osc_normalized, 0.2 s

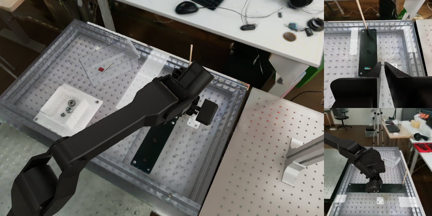R 605 -70 116, 57 13 -81, 21 -98 -1, 4. Camera 320 -219 685, 34 29 -89, 64 -77 0

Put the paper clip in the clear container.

[0.001, 0.007, 0.000, 0.000, 0.000, 0.000, 1.00]
